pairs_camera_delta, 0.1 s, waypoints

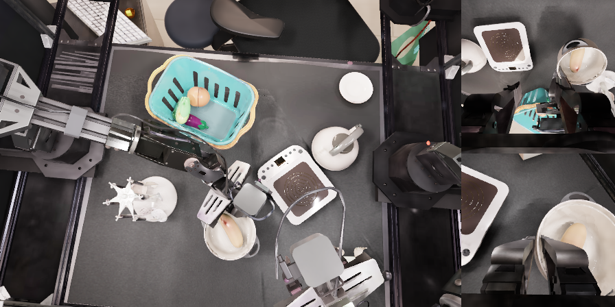R 33 139 629, 49 61 62, -55 77 -32, 5. L 119 173 461, -14 -21 97, -88 48 -3, 39. Camera 758, 0 -20 -98

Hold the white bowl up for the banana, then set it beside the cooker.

R: position x=+0 y=+7 z=+36 rotation rx=+0.3 ry=-0.7 rz=-0.2 grip=-5 | L: position x=+13 y=-2 z=-5 rotation rx=-0.9 ry=+0.0 rz=-0.6 grip=+1
